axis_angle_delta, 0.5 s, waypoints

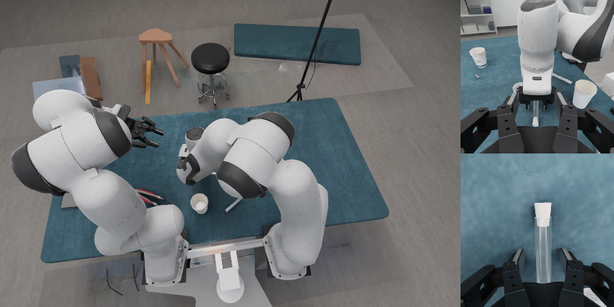R 334 94 19, -1 0 -100, 97 -24 -1, 47. L 379 260 257, -22 -88 -42, -97 24 1, 47. Camera -164 -9 1095, 48 -2 -88, -5 -100 0

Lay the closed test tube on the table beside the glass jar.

right position: 0.1 0.0 5.7; rotation: 0.84 -0.49 -0.24 0.6; gripper: 4.7
left rotation: 0.00 -0.46 0.89 0.2; gripper: 4.7
